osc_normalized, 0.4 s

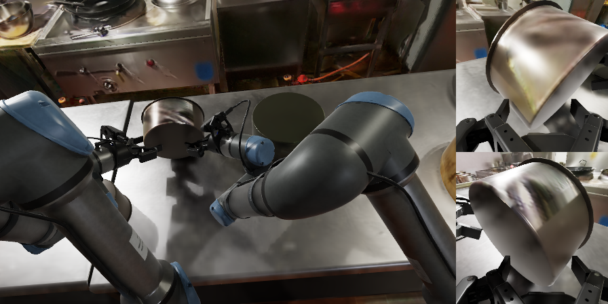R 622 223 101, 54 74 -40, 80 -60 -4, 88. L 592 367 108, 74 -49 -46, -50 -86 10, 88. Camera -18 -7 827, 61 12 -78, 7 -99 -10

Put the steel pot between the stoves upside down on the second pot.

[-0.029, -0.007, 0.040, -0.025, 0.106, -0.009, -1.00, -0.024, -0.004, 0.036, -0.017, 0.096, -0.002, -1.00]
